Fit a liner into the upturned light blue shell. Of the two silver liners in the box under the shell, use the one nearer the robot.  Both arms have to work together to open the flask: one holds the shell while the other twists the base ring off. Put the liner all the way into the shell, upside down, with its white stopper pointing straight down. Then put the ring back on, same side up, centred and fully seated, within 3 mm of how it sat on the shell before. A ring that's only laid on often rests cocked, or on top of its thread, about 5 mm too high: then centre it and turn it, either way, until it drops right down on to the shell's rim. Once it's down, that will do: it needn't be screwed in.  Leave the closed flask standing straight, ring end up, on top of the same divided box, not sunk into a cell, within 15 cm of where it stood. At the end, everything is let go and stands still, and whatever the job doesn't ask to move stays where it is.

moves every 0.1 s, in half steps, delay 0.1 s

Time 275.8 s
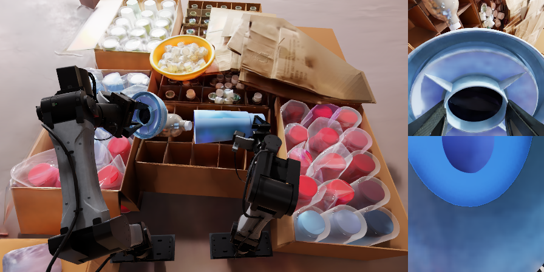C556 R551679385499518598500402518091 L456626354550567555536426556056

R479450489525552435490 L516504486493510493490
R459452503525542449490 L513506490493508493490
R448460509523532461490 L511506491493506491490
R441474517518524472490 L509506493493504493490
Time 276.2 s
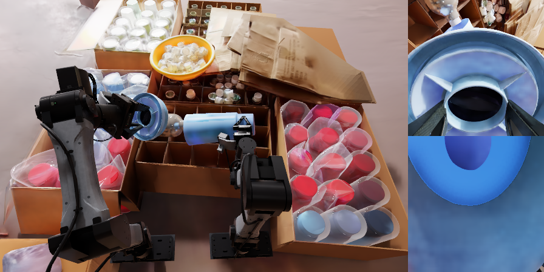C556 R539679384520512597471406518091 L458626353553567553538426556056

R439472522519520478490 L507504495495504495490
R434462530522516485490 L504502497
R429464531520512488490
R438474524517510492490
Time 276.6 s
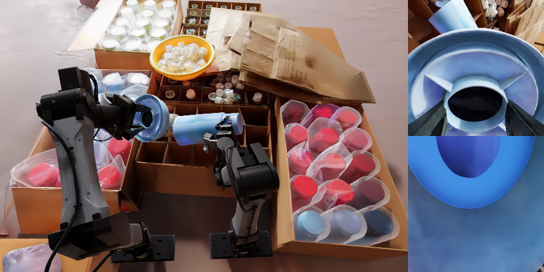C556 R526680387525509596462409518091 L459627352555567550537427557056

R451478520515508494490
R462482515513506496490
R460482513513504496490
R458484513510502497490
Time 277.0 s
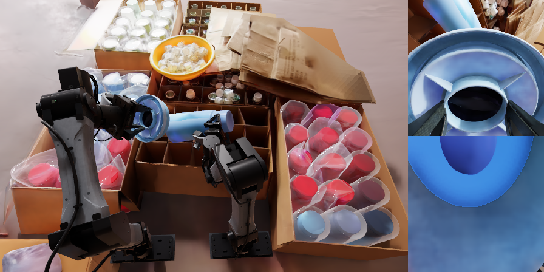C556 R519680390528507596460410518091 L459627352555567550537427557056

R454486514510502497490
R458472511510500499490
R463460509510502499490
R475452505508502501490
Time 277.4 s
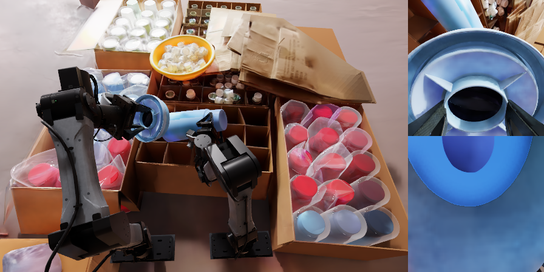C556 R512680391528506596458411518091 L459627352555567550537427557056

R481442504510502501490
R488446502512500504490
R491450505514500504490
R493460507514500504490
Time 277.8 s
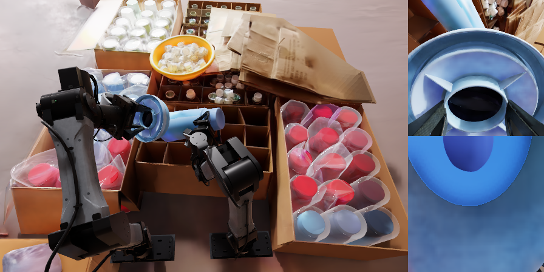C556 R511678390529507595456412520091 L459627352555567550537427557056

R493458507513498506490
R491456507515498506490
R491456507515498506490
R491460507515498506490
